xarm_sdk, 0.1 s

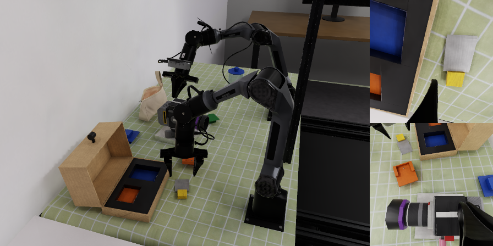R 395 -6 186, 8 64 -76, 99 -12 1, 0. L 266 287 70, 5 6 -100, -92 -39 -6, 69. Camera 0 1059 745, 27 -81 -52, -95 -32 0
right.set_servo_cartesian([395.5, -5.7, 186.2, 179.4, -40.3, 83.6])
right.set_gripper_position(0)
left.set_servo_cartesian([266.0, 287.3, 70.3, -176.3, 1.9, -66.8])
left.set_gripper_position(587)

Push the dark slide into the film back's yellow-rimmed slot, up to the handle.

left.set_servo_cartesian([266.9, 286.2, 61.5, -179.3, 4.2, -69.9])
left.set_gripper_position(579)
